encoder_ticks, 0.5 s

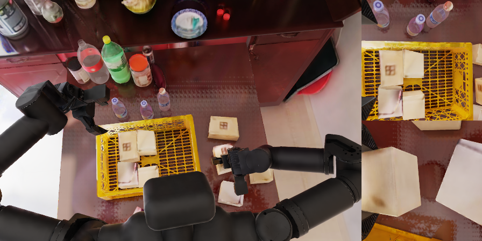R joints 90 -109 -53 -134 62 -11 57, 300 -222 101, 32 3 -95, -10 99 0, 85. L joints 60 113 67 -114 39 39 -67, 433 238 332, 0 -34 -94, -100 0 0, 103. Camera 17 -20 1313, 37 -2 -93, -9 -100 -2
3077,804,1447,522,2748,1920,2692,85,2727,3329,2807,751,2488,2495,1289,103

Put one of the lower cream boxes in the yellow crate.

2946,788,1347,439,2530,1888,2825,79,2727,3329,2807,751,2488,2495,1289,103
